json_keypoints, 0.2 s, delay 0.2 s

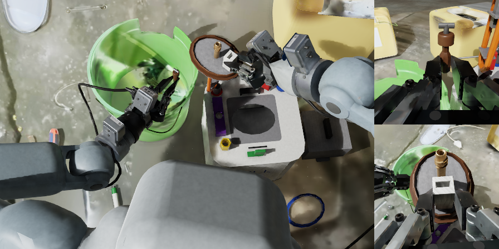R 452 -8 558, 39 66 -65, 86 -51 -1, 22. L 449 116 419, 87 -44 -22, -45 -89 1, 13. Camera -5 9 1450, 32 5 -95, 16 -99 0
{"right": {"points": [405.4, -87.1, 635.4, 433.9, 2.6, 558.1, 470.0, -19.0, 557.8]}, "left": {"points": [345.0, 168.9, 445.3, 441.9, 101.1, 419.3, 456.6, 130.1, 418.9]}}

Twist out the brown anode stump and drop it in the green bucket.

{"right": {"points": [405.3, -87.2, 635.4, 443.2, -3.1, 558.0, 460.4, -13.3, 557.9]}, "left": {"points": [375.8, 210.4, 421.5, 478.1, 155.7, 389.3, 486.0, 174.1, 389.3]}}
